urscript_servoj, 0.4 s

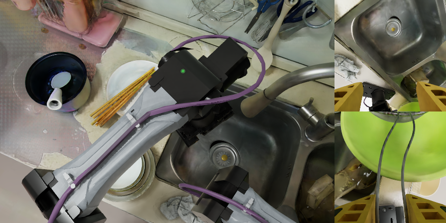R joints -124 38 55 -77 -18 -23, -37 -378 213, -1 -58 -81, -100 8 -5, 27. L joints -44 108 117 -88 8 -82, 259 -52 235, 5 -24 -97, 60 -77 22, 56. Camera 69 22 809, 35 1 -94, 6 -100 1
servoj([-2.1617, 0.6570, 0.9678, -1.3470, -0.3228, -0.4053]) # right
rq_move(182) # right
servoj([-0.7657, 1.8924, 2.0488, -1.5280, 0.1371, -1.4359]) # left
rq_move(101) # left

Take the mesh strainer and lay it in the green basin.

servoj([-2.1038, 0.7151, 0.9246, -1.3315, -0.1653, -0.3262]) # right
rq_move(255) # right
rq_move(98) # left
